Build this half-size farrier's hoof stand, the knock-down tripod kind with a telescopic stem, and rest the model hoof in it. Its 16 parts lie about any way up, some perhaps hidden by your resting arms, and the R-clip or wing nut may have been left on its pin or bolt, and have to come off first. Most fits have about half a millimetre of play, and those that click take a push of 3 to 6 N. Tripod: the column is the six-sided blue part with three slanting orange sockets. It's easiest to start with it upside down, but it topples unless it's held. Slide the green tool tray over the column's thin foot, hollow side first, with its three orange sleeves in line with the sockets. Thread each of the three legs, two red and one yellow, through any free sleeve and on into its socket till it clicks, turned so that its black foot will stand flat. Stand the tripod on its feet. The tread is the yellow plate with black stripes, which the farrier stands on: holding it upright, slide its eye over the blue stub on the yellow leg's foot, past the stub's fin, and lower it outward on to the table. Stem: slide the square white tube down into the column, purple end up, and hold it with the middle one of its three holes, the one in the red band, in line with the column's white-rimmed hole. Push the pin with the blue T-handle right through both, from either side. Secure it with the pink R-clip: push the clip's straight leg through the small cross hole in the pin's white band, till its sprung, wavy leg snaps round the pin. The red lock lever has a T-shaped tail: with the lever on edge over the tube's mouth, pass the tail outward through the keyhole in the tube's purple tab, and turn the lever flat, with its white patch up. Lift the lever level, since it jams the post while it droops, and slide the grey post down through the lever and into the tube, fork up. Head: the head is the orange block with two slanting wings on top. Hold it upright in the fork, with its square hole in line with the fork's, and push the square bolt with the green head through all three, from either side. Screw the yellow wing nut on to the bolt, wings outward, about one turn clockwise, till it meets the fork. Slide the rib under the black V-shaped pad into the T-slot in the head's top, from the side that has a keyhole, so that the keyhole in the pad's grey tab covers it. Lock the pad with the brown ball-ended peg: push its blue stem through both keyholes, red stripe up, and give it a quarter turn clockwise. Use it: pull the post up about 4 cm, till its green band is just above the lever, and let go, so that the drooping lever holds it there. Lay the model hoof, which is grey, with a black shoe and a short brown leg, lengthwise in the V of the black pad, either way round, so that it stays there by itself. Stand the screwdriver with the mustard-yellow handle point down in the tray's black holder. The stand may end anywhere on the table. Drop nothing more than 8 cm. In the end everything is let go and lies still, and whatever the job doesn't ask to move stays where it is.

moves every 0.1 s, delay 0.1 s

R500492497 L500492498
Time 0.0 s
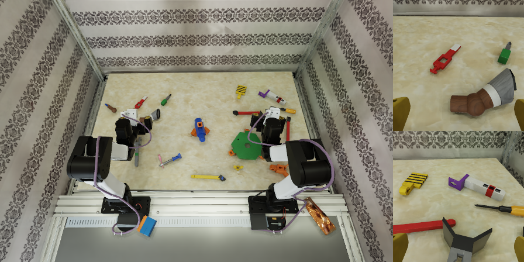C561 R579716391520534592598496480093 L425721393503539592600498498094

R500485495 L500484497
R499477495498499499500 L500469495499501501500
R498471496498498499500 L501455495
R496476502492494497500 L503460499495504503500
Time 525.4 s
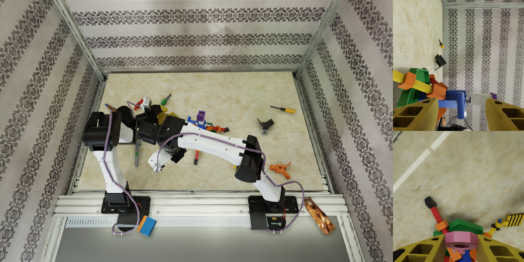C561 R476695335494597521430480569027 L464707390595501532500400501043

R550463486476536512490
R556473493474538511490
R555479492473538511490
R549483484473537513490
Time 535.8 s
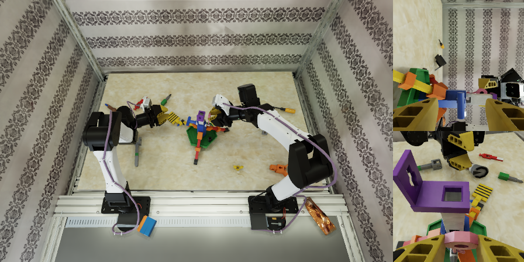C561 R510693374415550520523500597027 L464707390595501532500400501043

R500509500
R500510500
R500511499
R500510499498500499490
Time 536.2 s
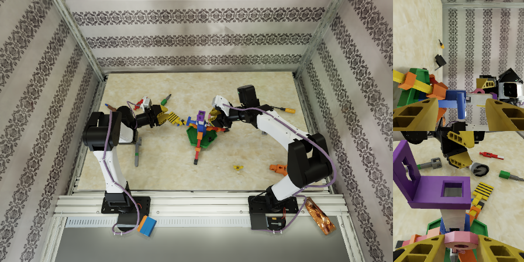C561 R510695374415550520523500597027 L464707390595501532500400501043

R500511499
R500514499497500499490
R501515499497500498490
R501516499496500498490
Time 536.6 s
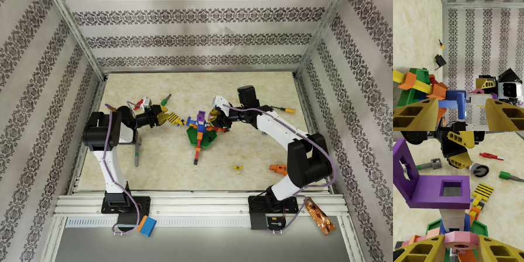C561 R510695374415549520523500597027 L464707390595501532500400501043

R501516499496500498490
R502516499496500497490
R502516498496501497490
R502516498496501497490
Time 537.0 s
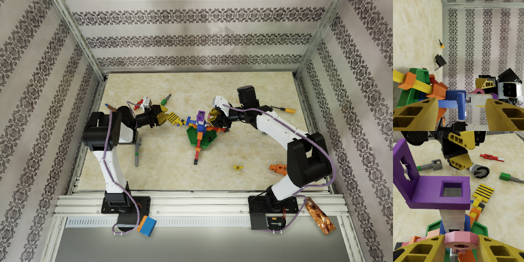C561 R510695374414548519522500598027 L464707390595501532500400501043

R502516498496501497490
R503515499496501497490
R502511498497501497490
R501501498
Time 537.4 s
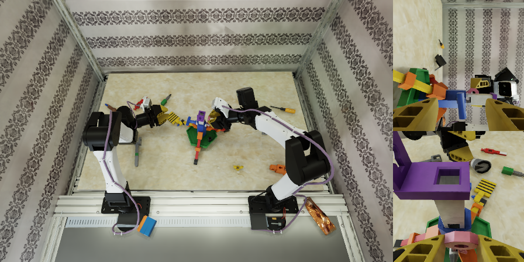C561 R510699374415550518522502597027 L464707390595501532500400501043

R502502498
R503501499
R502501499
R501501498
R501501498
R502501498
R502500499
R501500498
hold
R501500498499500499531 L499501502501500501506
R501500499499500499531 L497501503501500503506
R505497498499500500526 L493503507503500506500
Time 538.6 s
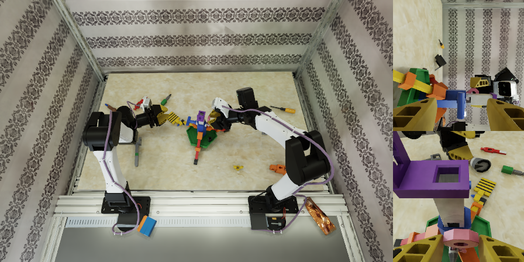C561 R511700374417552519524504597044 L464707390595501532501400501047

R505487500503498503500 L490504511504500509500
R513477499505497505500 L486500515507501512500
R521469498506497506500 L485497514509502515500
R519464497507496507500 L485496511510504516500
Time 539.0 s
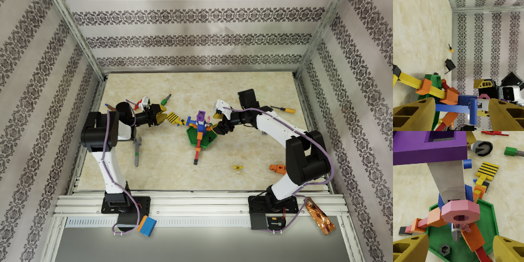C561 R515703373420558518527508596057 L461711394594509534509400500048

R511461495508494508500 L485499506509505516500
R500465496508493509500 L485504504507505516500
R494467499508493509500 L485505503506504516500
R491467502509494509500 L485504504506504517500
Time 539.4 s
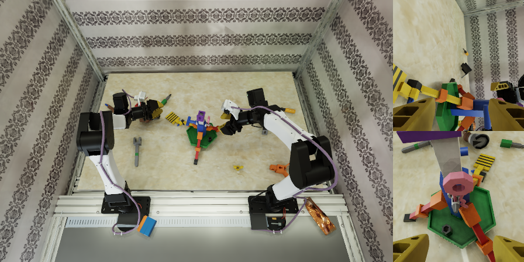C561 R522702371421559517528509596057 L456712399592520534525404490048

R491467504510495510500 L484503506506503517500
R491466505510495510500 L483504506506503518500
R490466505510495510500 L483508505505503517500
R491468505509495509500 L483512505503503517500
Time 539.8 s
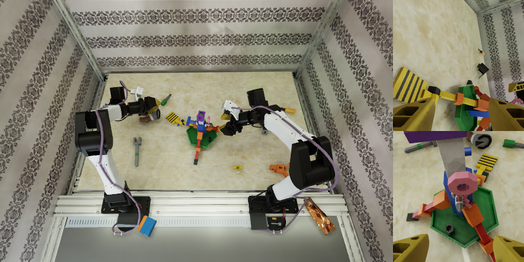C561 R522700371420558517526509596057 L451711403588532535540411480048

R493477504507496507500 L483515505502503517500
R495488503505498505500 L482516506502503517500
R498496502503499503500 L482514506503502517500
R499499502 L482513507503502517500
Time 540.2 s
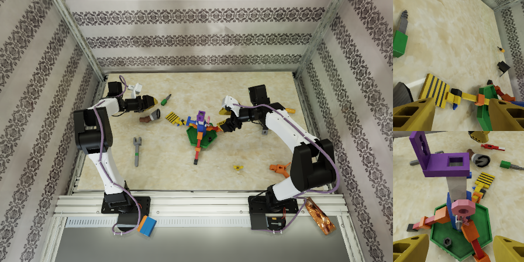C561 R520693372416551518523504597057 L446714407582544536554420474048

R500502500 L482512508504502516500
R501504499 L481511509504503516500
R501504499 L480511509504503516500
R501505498 L480510510504503517500
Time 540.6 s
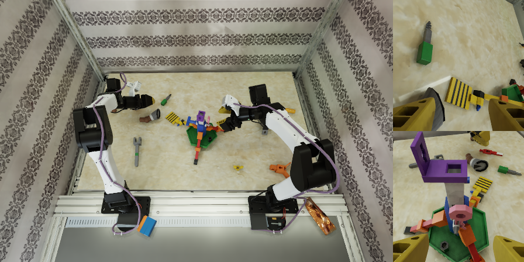C561 R519692372415550518522502598057 L441716411575554538566432468048

R501505498 L481510509504502517500
R501505498 L482510509504502517500
R501504499 L481510510503502516500
R501502500 L480510511504502516500
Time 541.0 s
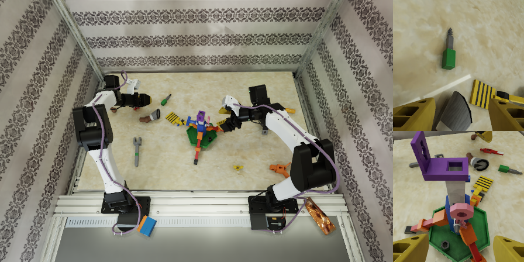C561 R520693372415550518522502598057 L436718415566563541576446462048

L480510512504502517500
L480510510504502517500
L480509512504502517500
L480509512504502517500
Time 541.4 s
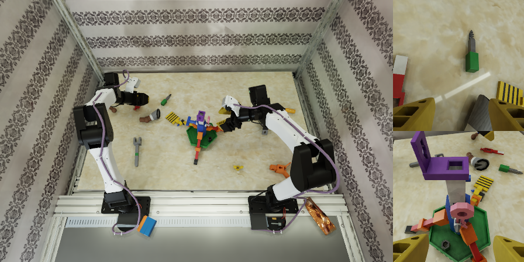C561 R520693372415550518522502598057 L430721420555570545582462458048

L479509512504502517500
L480509512505502517500
L481507512505502516500
L484505511504502513500
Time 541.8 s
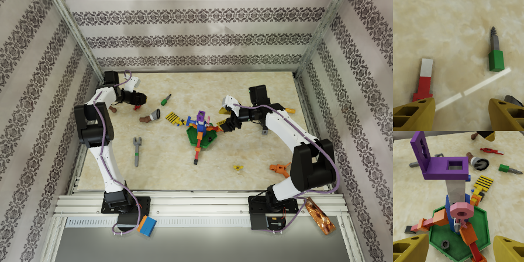C561 R520693372415550518522502597057 L425723423544576547587477455048

L486502513505502511500
L488501513505502509500
L489501513505501509500
L489500513505501508500
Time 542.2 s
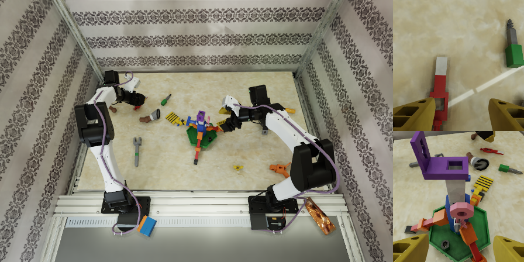C561 R520693372415550518522502597057 L422725425537579549588487454048

L489500513506501508500
L490499514506501508500
L492498512505501507500
L494499510504501505500
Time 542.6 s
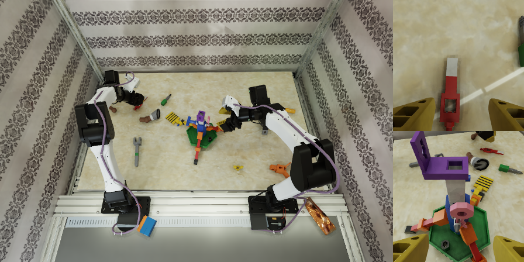C561 R520693372415550518522502597057 L419726426532580551588494453048

L496498509503501503500
L497497508503501502500
L498497508503501502500
L498497508
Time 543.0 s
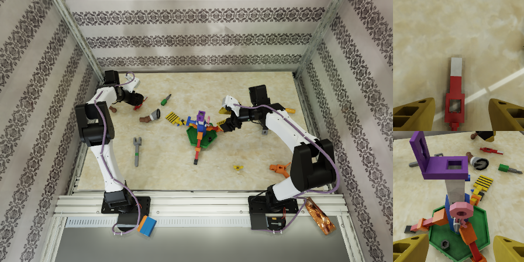C561 R520693372415550518522502597057 L419726427531580552588497453048

L498497507
L499498504
hold
hold
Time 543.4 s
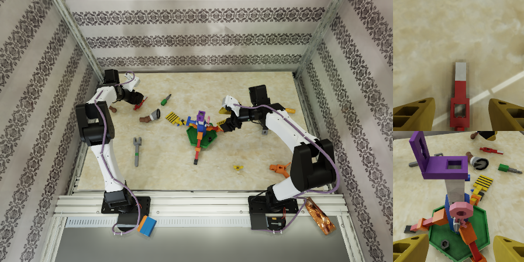C561 R520693372415550518522502597057 L418725429530579553588499452048

hold
L502505503
L504510506
L507519512500500499500
L509525515
L510524516500500498500
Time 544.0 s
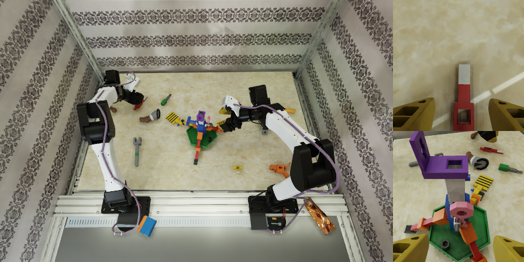C561 R520693372416550518522503597057 L418729431530579553588500452048

L512519514
L513513513
L512508512
L510505509
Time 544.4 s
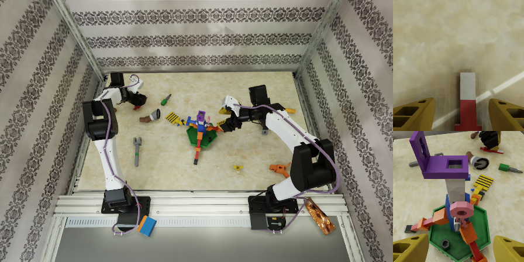C561 R520693372416550518522503597057 L419737435530579553587500451048

L509506506499498498500
L508506505499498498500
L508507506499498498500
L509508505499498498500
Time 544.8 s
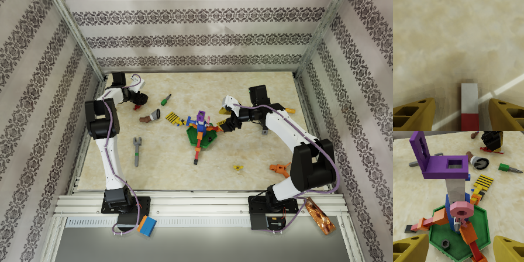C561 R520693372416550518522503597057 L420738437530579554587500451048

L509508504499498498500
L509506503499498498500
L508504503499498498500
L506501502
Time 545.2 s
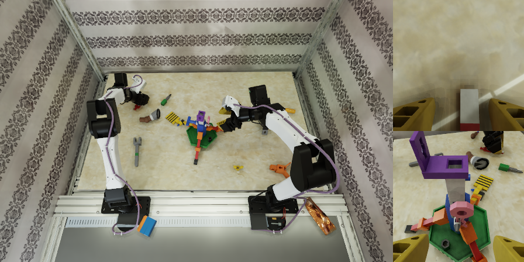C561 R520693372416550518522503597057 L421741438530579554587500451048

L506501501
L506501500
L506501500499499498500
L505501500
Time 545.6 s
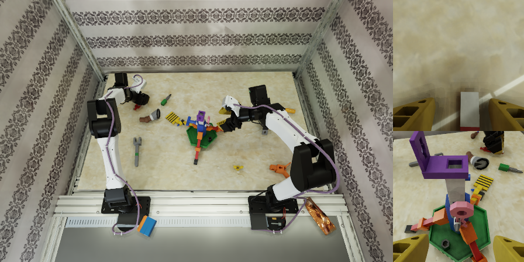C561 R520693372416550518522503597057 L422741439530579554587500452048

L504501500
L502501500
hold
hold
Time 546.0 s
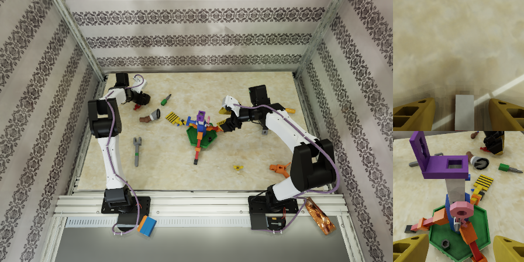C561 R520693372416550518522503597057 L423741439531579554588498452048

hold
hold
L500500500500500499460
L500500500500500499460
L500500500500500500470
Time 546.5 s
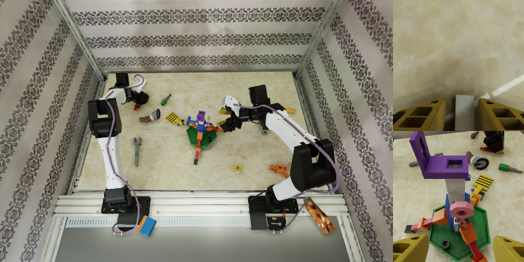C561 R520693372416550518522503597057 L423741439531579554588498452023

L500500500500500500485
L500500500500500500485
L500500500500500500485
L500492500
L500485499
L501478499
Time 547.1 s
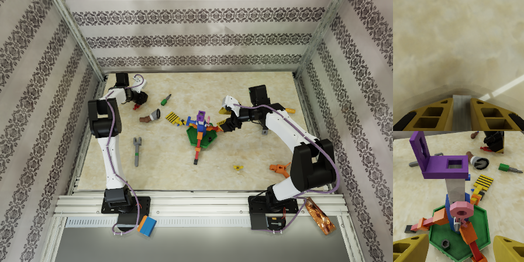C561 R520693372416550518522503597057 L423740439531578554588498452015

L501473497
L501476495
L501479494
L501481494
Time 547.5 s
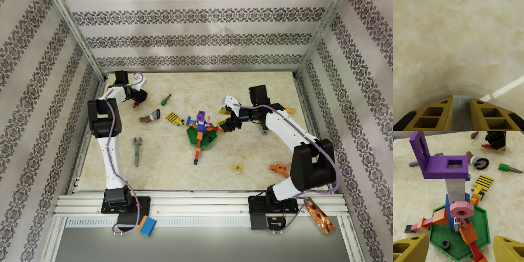C561 R520693372416550518522503597057 L423738440531578554588499452015

L501481494
L501480495
L501480497
L500481499
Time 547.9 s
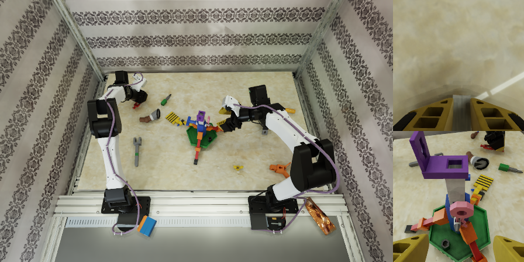C561 R520693372416550518522503597057 L423738439531580552588497452015

L500486501
L500495500
L500503499
L500505499
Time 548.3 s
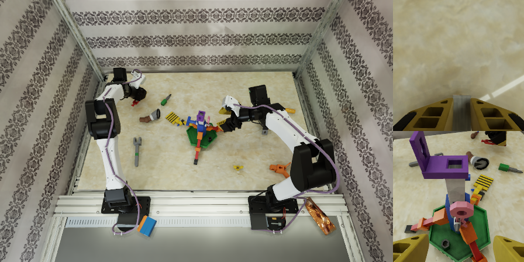C561 R520693372416550518522503597057 L423732439531578554588499452015

L500504500
L500504500
L500504500
L500504500
L500504500
L500504500
L500504500
R501497498498499501500 L505500500500499498490
R502493497496498503500 L510496500500498496490
R504483493491496507500 L525486499502496491490
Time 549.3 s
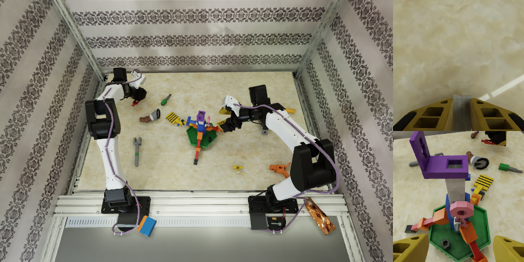C561 R520693372416551518523503597057 L423732439531578554588498453015

R505475488486492511500 L539475498504494486490
R505471483482489515500 L553461494507492479490
R505470478480488516500 L562446494510491474490
R503478476481489515500 L564435495511490470490
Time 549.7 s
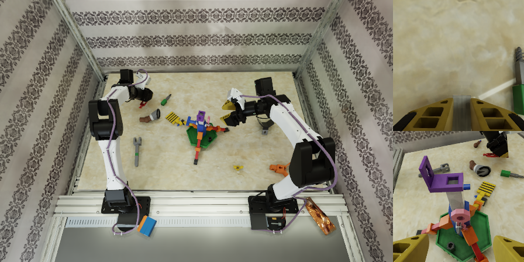C561 R523685373412545512519513597057 L435730435536576554590486459015

R501483476484490512500 L564433496510489467490
R499490480488492509500 L562436494507490464490
R498494485492494507500 L561441491504490462490
R498497489495496506500 L560442487501492460490
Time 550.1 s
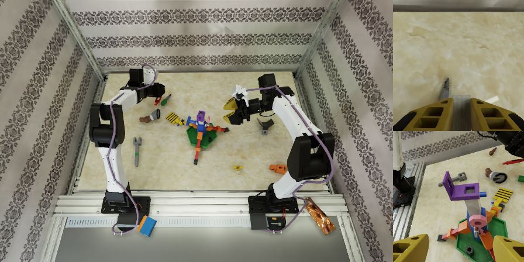C561 R524680369408539501512525596057 L455715432550561562587462467015

R498497492496497505500 L560440484499494459490
R498498494496498504500 L559437479498497458490
R498498494497498504500 L557434475497499458490
R498499496497498504500 L554433468494502458490
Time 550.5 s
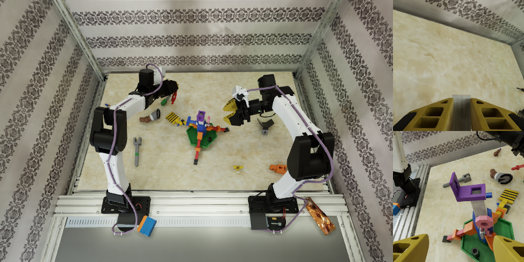C561 R524679368407537499509528596057 L475703425565544562569432476015

R499500497498499503500 L552433463493504459490
R499501498 L549435457491506459490
L547438451489508460490
R500502499 L546448445487509462490
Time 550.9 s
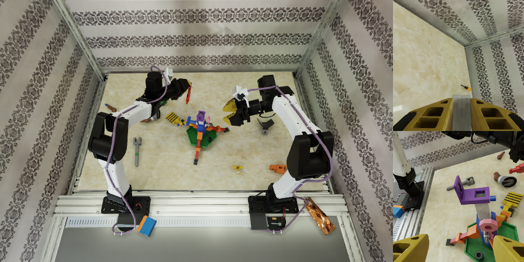C561 R524678367406534497507529595057 L492688413579525556538409486015

R500502499 L545458442486509464490
R500502499 L532476455490506472490
R500503499 L518489472495503479490
L502494490500499487490
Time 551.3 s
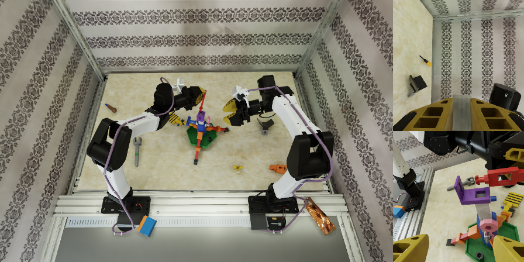C561 R524679367406534497507530595057 L508682396589510544510401502015

L495496500503497491490
L495497502504497494490
L495500503504498496490
L495503503504498498490
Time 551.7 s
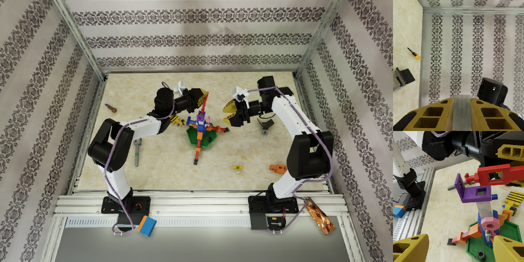C561 R524679367406534496507531595057 L509680394590503544502400503015

L495505503503497499490
L495506503503497499490
L495507503503497499490
L496505503502498499490
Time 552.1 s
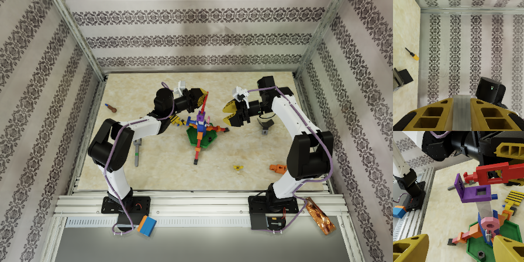C561 R524679367406534496507531595057 L508680393590502544501400502015

L497503504502498499490
L497500504
L497499504
L497500503
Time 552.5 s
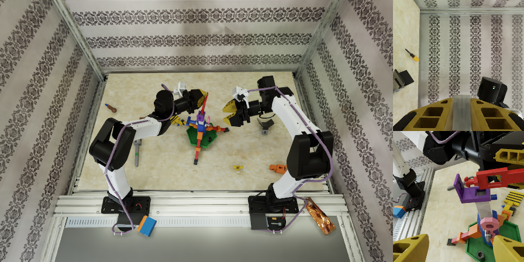C561 R524679367406534496507531595057 L508681394590500544500400501015

L498501502
L499502501
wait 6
L500503500
L499506499499499499490
L498507498
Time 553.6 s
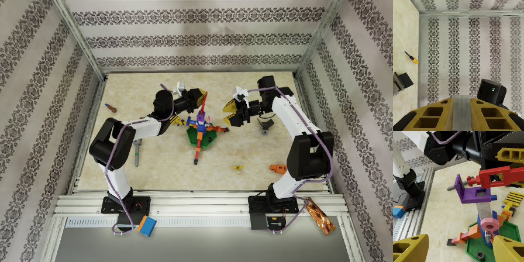C561 R524679367406534497507530595057 L507681394589500545500400500015

L497506497499499497490
L498500496500499497490
L499496496501500497490
L500496497
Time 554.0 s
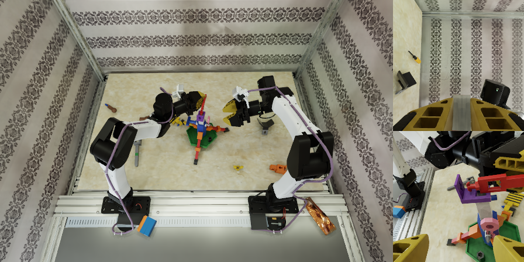C561 R524679367406534497507530595057 L507684394589500546499400502015

L501496497
L501496498
L501497498
L501496498
L501497498
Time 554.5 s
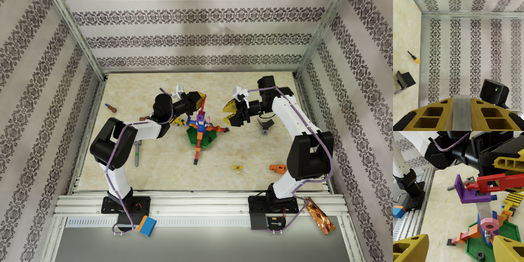C561 R524679367406534497507530595057 L506684393589499546498400502015

L501497498
L501496498
L501496498
L501496498
L501497499
L500497499
L500497499
L500497499
L500497499
L500497499
L500497499
L500497499
L500497499
L500498500
L500497499
L500498498
L500498496
L500498496
